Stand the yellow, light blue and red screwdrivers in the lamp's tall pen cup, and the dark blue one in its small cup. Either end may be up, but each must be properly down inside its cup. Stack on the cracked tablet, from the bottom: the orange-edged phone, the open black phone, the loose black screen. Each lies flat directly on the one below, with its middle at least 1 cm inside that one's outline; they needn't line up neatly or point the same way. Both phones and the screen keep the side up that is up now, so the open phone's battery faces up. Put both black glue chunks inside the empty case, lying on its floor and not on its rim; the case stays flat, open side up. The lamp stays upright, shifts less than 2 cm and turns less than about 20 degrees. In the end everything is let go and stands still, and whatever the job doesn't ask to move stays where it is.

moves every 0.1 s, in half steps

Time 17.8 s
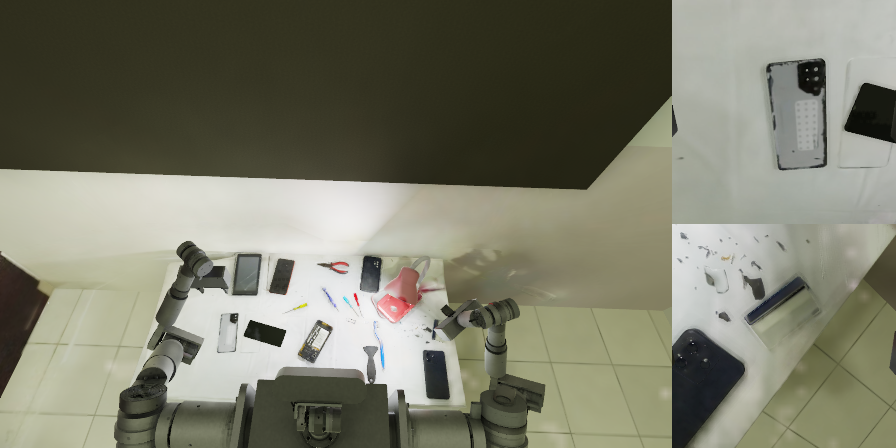C555 R602809366499595531578481560080e633802310 L395809391501600502600499499080e368788341

L511506510
L515514516
L543530536498502504500
L566542553497506501500e515478529
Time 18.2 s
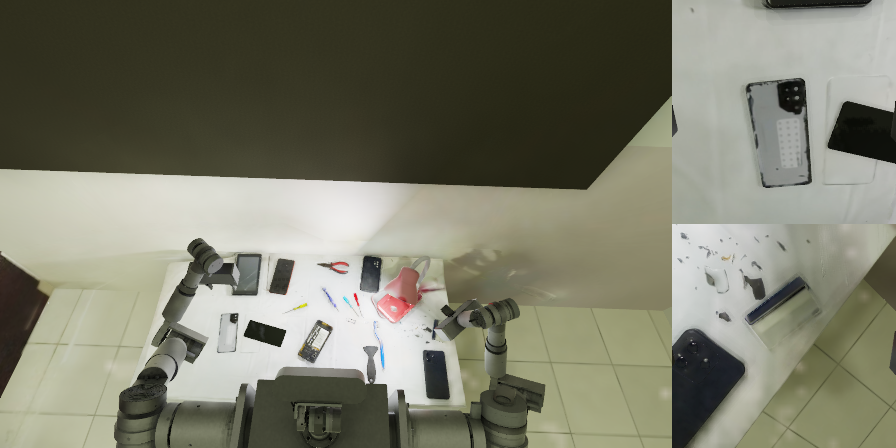C555 R602809366498595531578481560080e633802310 L404813397502600503600498496080e372787344

L581548562497506501500e527472537
L580550570497504505500
L590552571496506503500
L590552571496506503500
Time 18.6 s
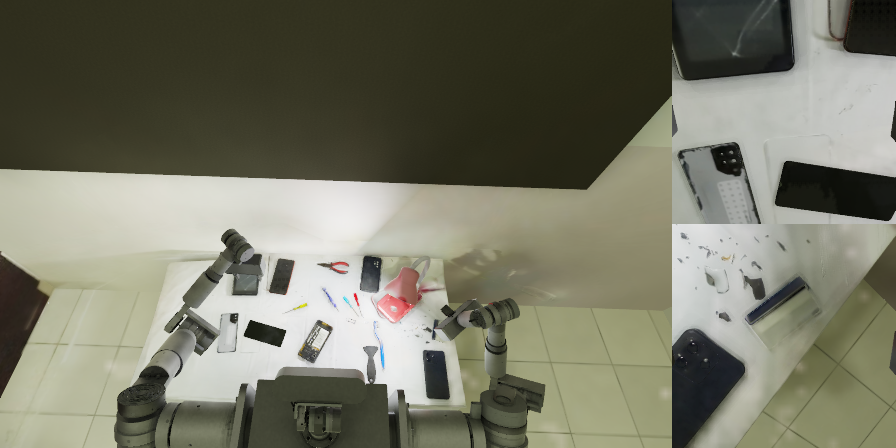C555 R602809366498595531578481560080e633802310 L424823412502600502600498491080e383781352

L590552571498506504500
L590550571498506504500
L580554564496504503500
L572556558497504501500
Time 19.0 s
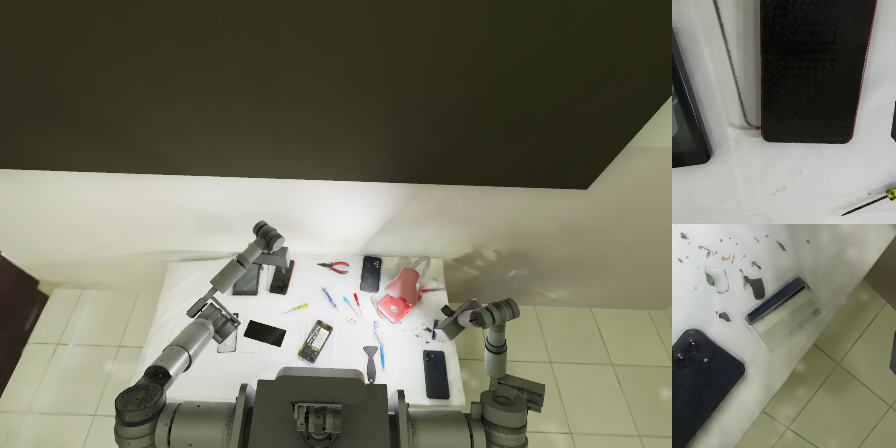C555 R602809366498595531578481560080e633802310 L443835427502600501599498486080e400772359

L537558530
L504558506
L493546497
L485534495
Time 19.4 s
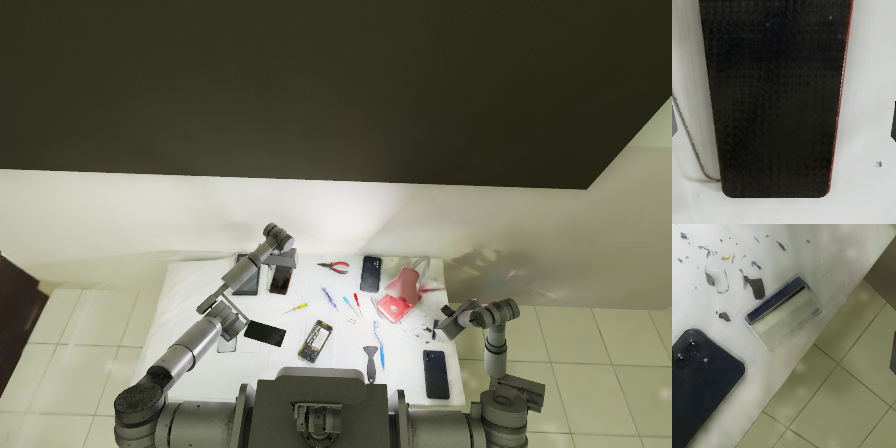C555 R602809366498595531578481560080e633802310 L448843430502600501599498485080e407770360

L484518497
L484510497
L486506498
L486506498
L486506498
L485506500
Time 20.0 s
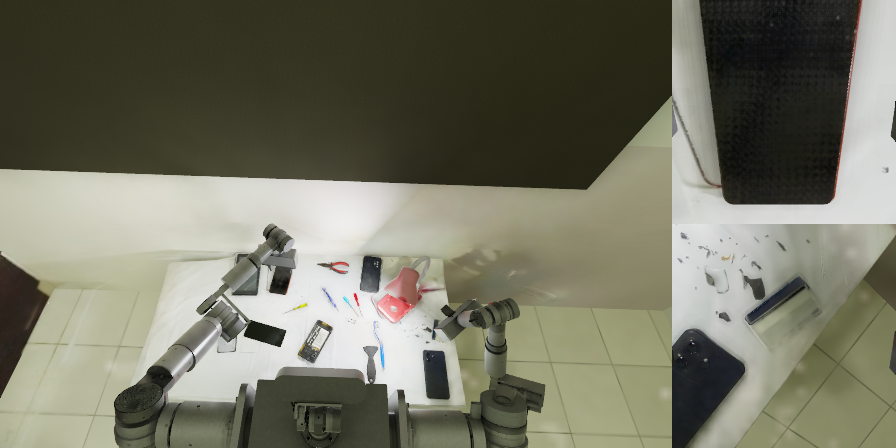C555 R602809366498595531578481560080e633802310 L448844430502600501599498485080e407770360

L489504499
L494504499
hold
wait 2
L495508506
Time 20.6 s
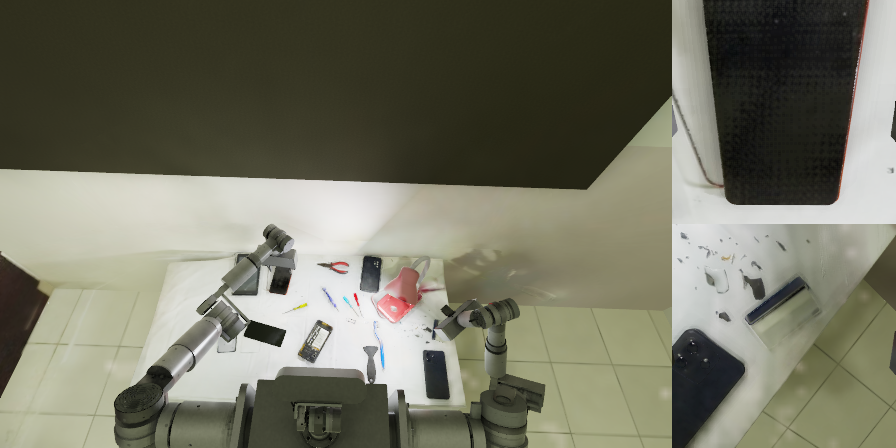C555 R602809366498595531578481560080e633802310 L447845430501600501599499486080e407770360

L491516514500502500500
L495518511
L496516505
L500508500
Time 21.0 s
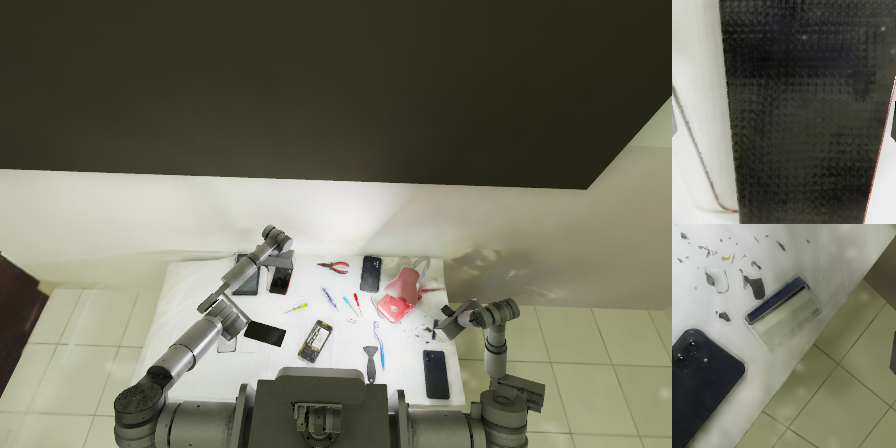C555 R602809366498595531578481560080e633802310 L445849432501600501599499485080e408769361

hold
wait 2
L507508494
L513516491501502503500
L511518492
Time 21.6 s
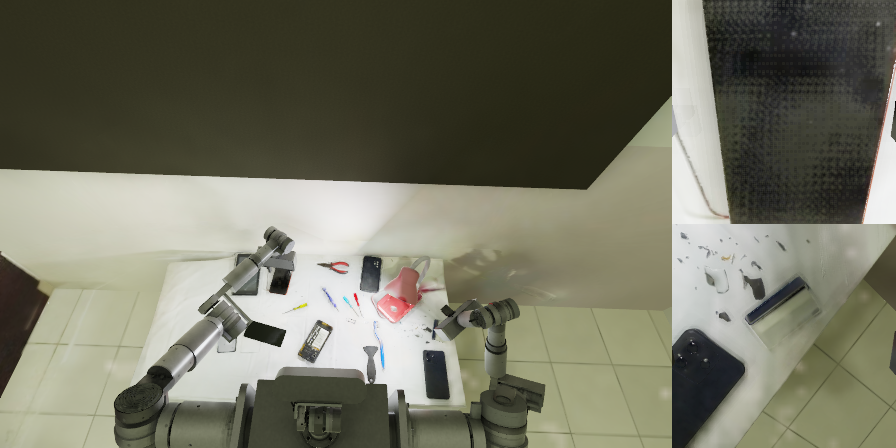C555 R602809366498595531578481560080e633802310 L446850431500600501599500484080e409769360

L507518494
L504510497
L501504498
hold
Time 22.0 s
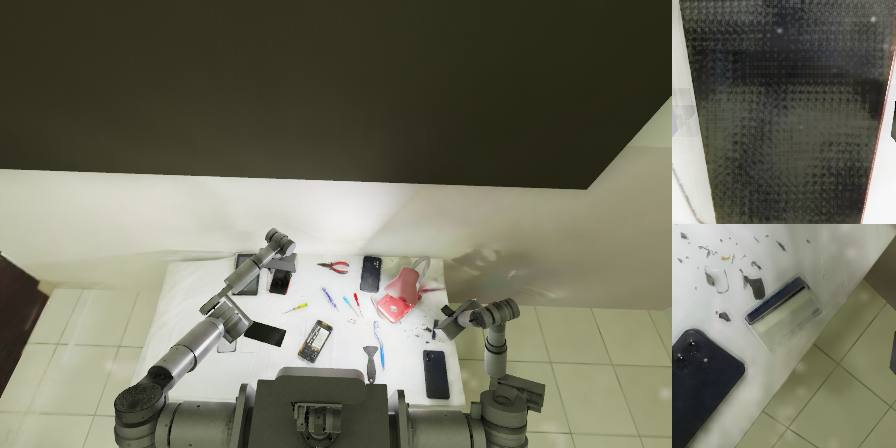C555 R602809366499595531578481560080e633802310 L447852431500600501599500484080e410770360

hold
L503506499
L507512499
L505514498
L503512499
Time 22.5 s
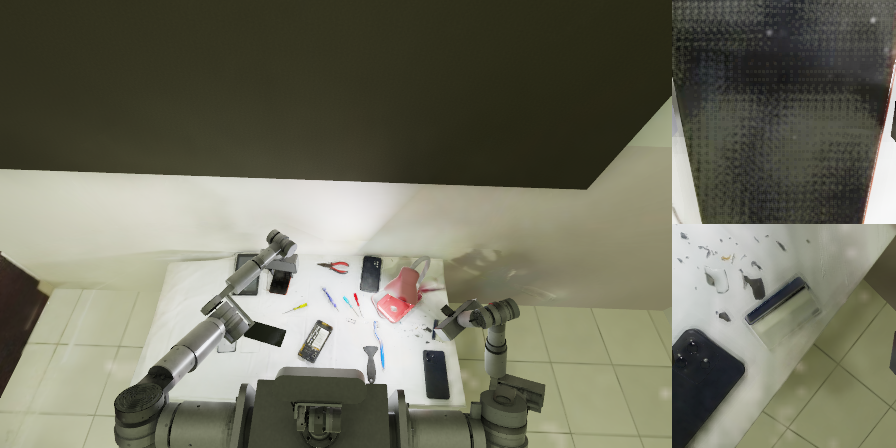C555 R602809366499595531578481560080e633802310 L448854431500600501599500485080e411770360

L500510500
L498506499
Le491494505
Le490492507
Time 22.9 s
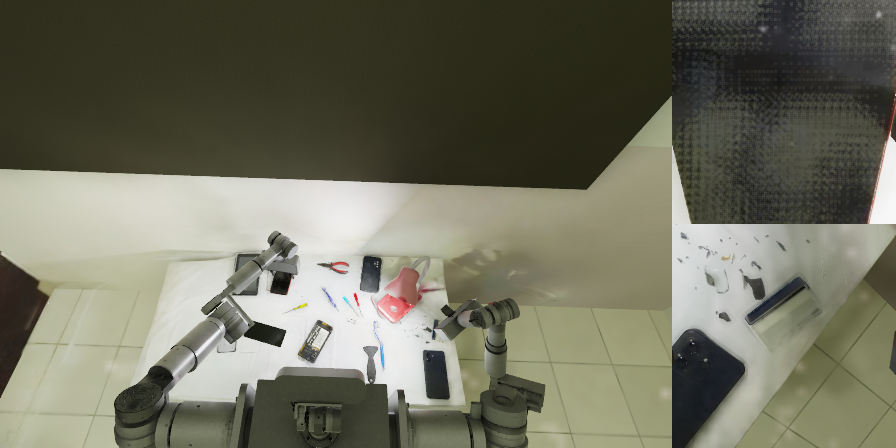C555 R602809366499595531578481560080e633802310 L449856430500600501599500484080e411769360

hold
hold
hold
hold
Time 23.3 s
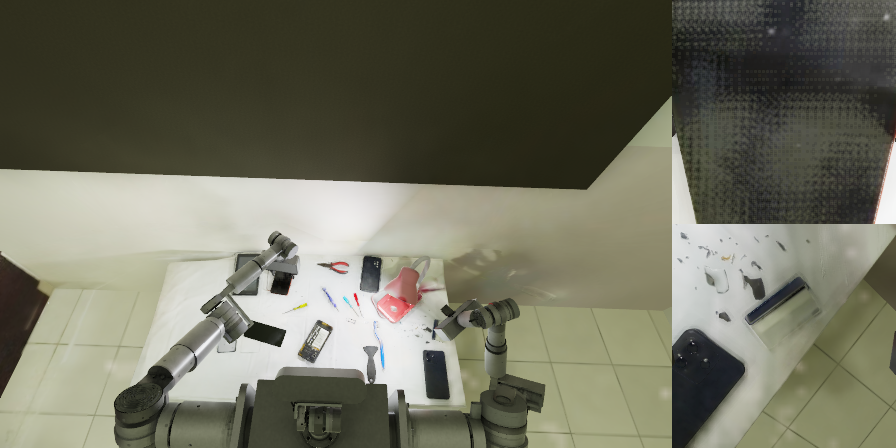C555 R602809366499595531578481560080e633802310 L449856430500600501599500483080e411769360

hold
L500500500499500497460
L500498500499500497460
L500500500500500500460
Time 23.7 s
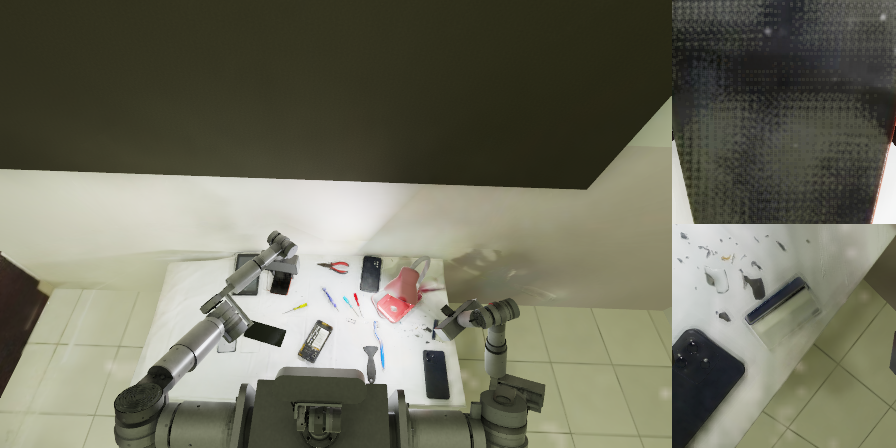C555 R602809366499595531578481560080e633802310 L449856430501600501599499484077e410769360

L500500500500500500460
L500500500500500500460
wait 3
L500480500
L500462500
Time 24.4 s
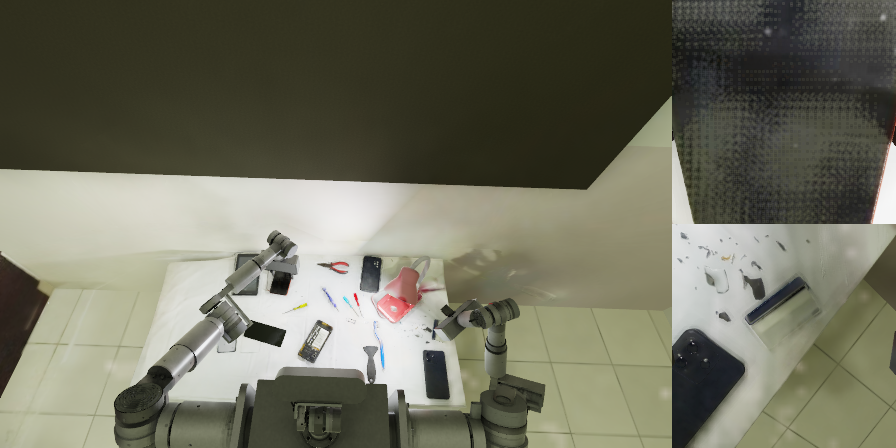C555 R602809366499595531578481560080e633802310 L449854430500600500599500484077e409769360

L469442505500496500490
L435428507500492500490
L388454512503484499490
L362484513503480499490
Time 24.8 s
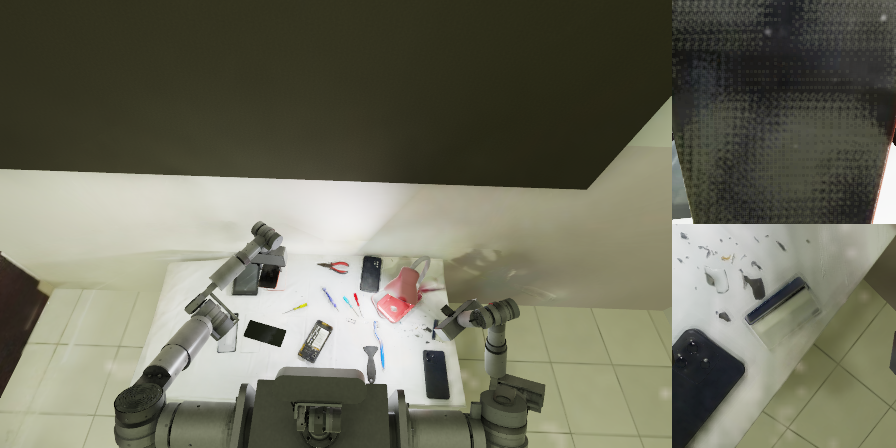C555 R602809366499595531578481560080e633802310 L433842431501600501600499491077e396770361

L357500508499480502490
L370500508499482502490
L414516504500488500490
L448534502500494500490
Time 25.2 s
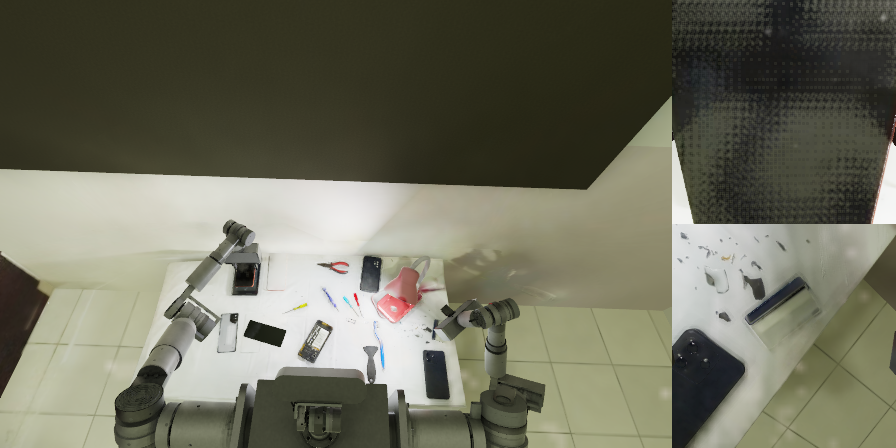C555 R602809366499595531578481560080e633802310 L410844433500600501600500502077e382772358

L478540499
L495538497
L499526497
L501516498
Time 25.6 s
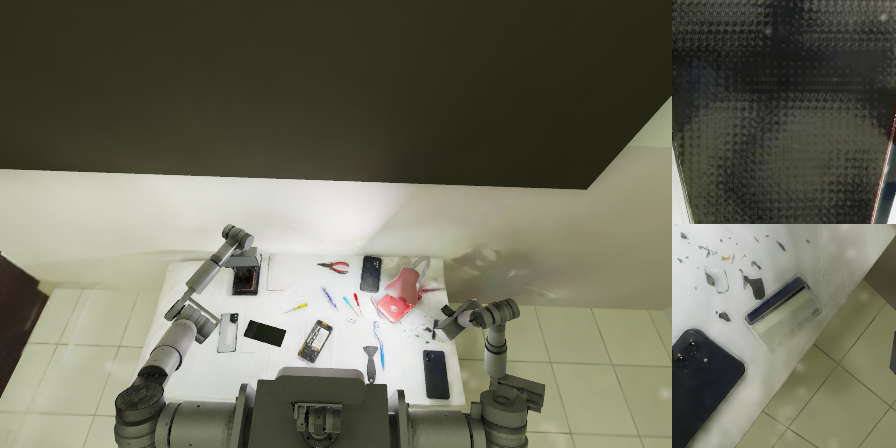C555 R602809366499595531578481560080e633802310 L409851433501600500600499503077e382773357

L500508500
L500506500
hold
hold
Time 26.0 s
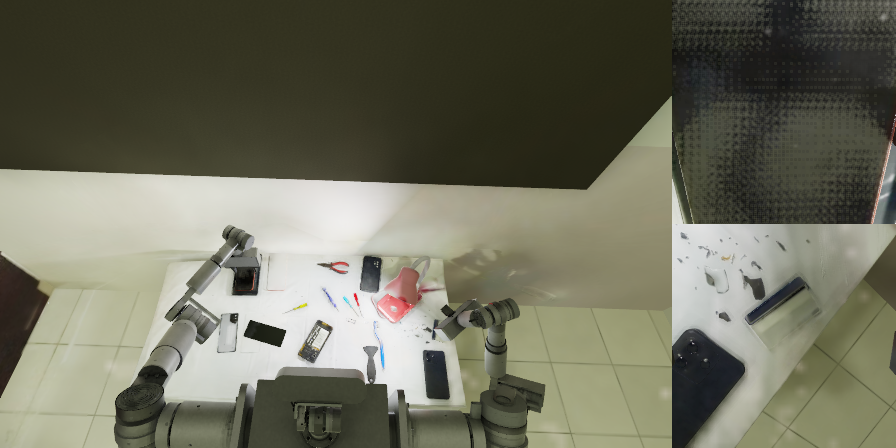C555 R602809366499595531578481560080e633802310 L409852433501600500600499503077e383774357

hold
hold
L500500500500500500514
hold
hold
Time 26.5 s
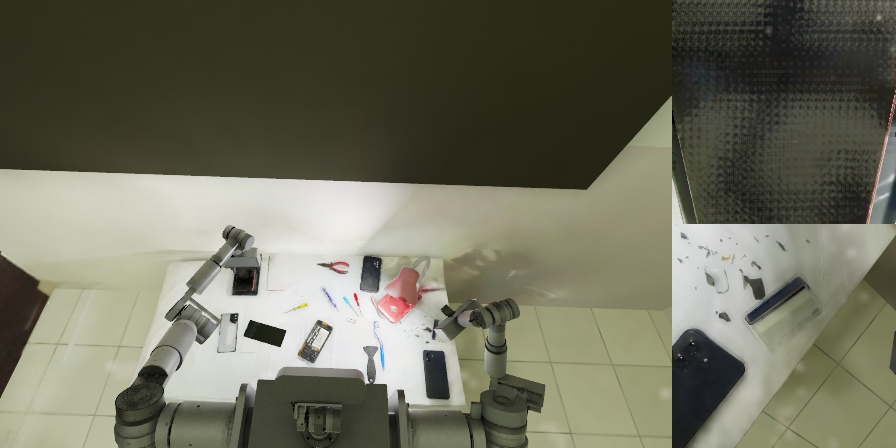C555 R602809366499595531578481560080e633802310 L409852433501600500600499503083e383774357

hold
hold
hold
L500484500
L500468500
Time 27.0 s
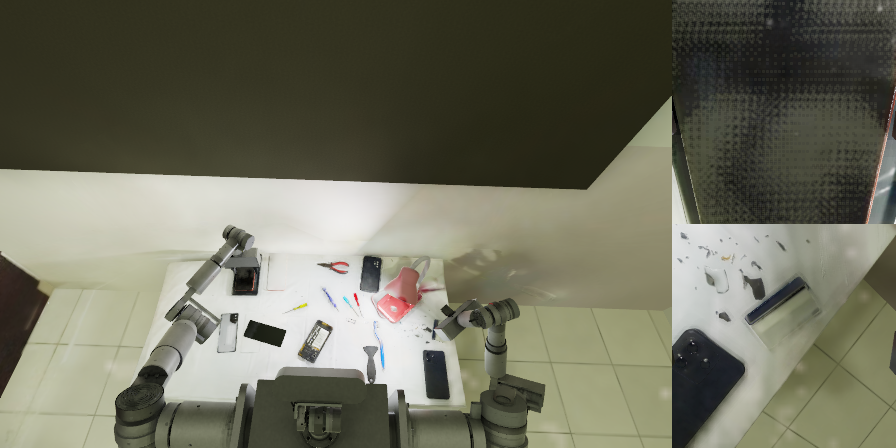C555 R602809366499595531578481560080e633802310 L409851432500600500600500503081e382774357

L522448482502504501500
L541432464502508501500
L571456438501516498500
L592486417501520498500
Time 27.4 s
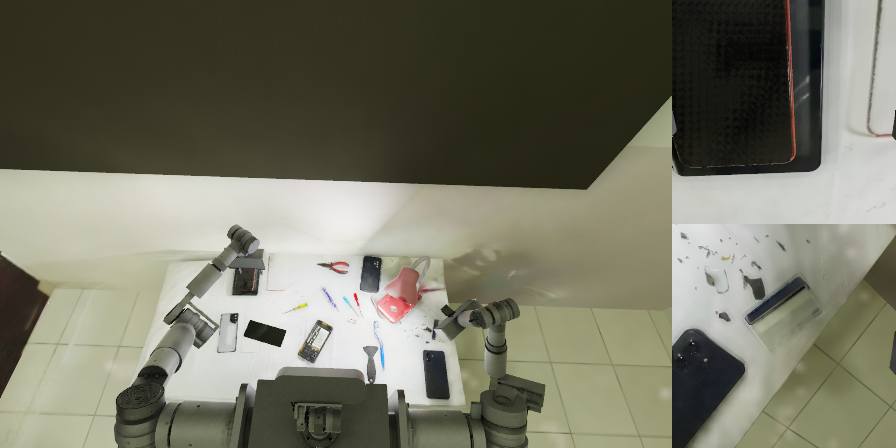C555 R602809366499595531578481560080e633802310 L420840423500600501600500495081e382777355

L599500405500520500500
L602500404500522500500
L604498405501522498500
L604498405499522497500
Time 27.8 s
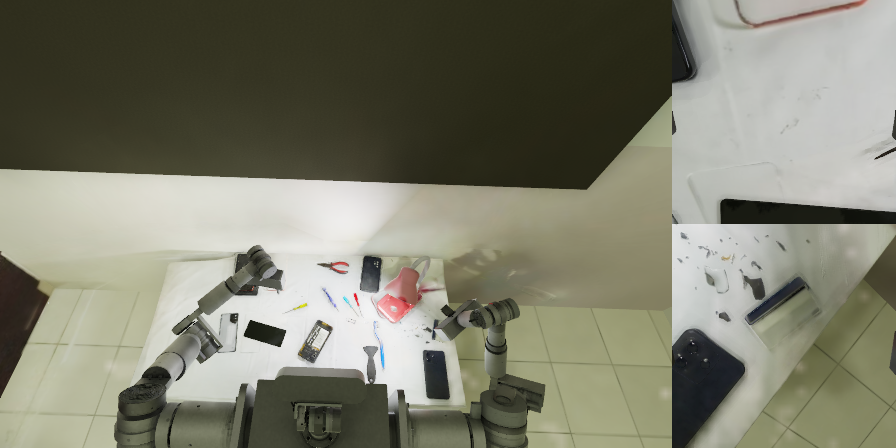C555 R602809366499595531578481560080e633802310 L440839403500600501598500481081e387787349

L604496405498522499500
L606496406500522500500
L607496404501522498500
L605494403499522497500e580536465
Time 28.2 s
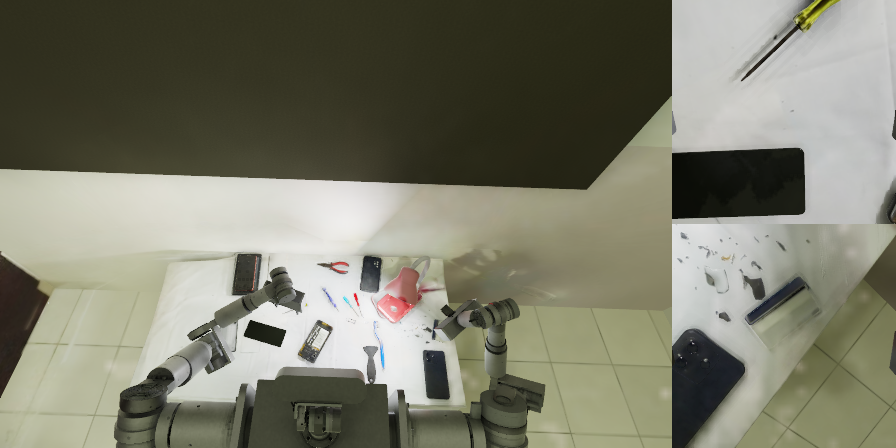C555 R602809366499595531578481560080e633802310 L460838384500600501594501466081e399792344

L605494403499522497500e589534460
L610496401499520497500
L600502410500520500500
L593506415498520499500
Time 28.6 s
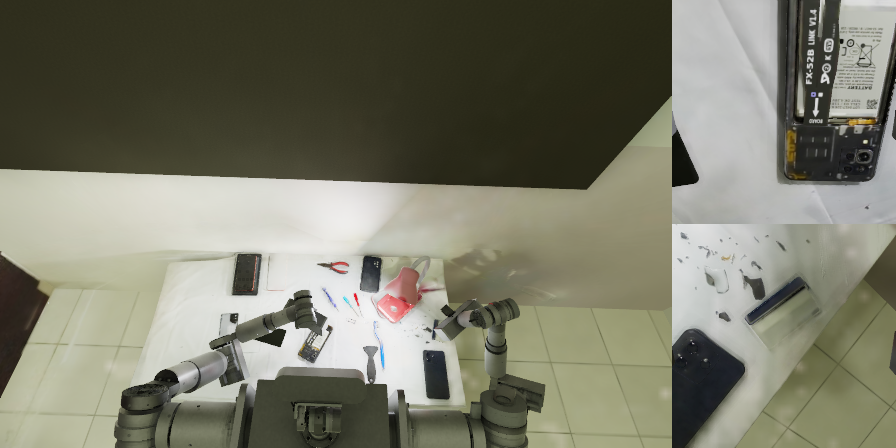C555 R602809366499595531578481560080e633802310 L481838365500600501588500452081e414797338

L555530448498510499500e543522460
L520552481e515528458
L502546490
L500528496
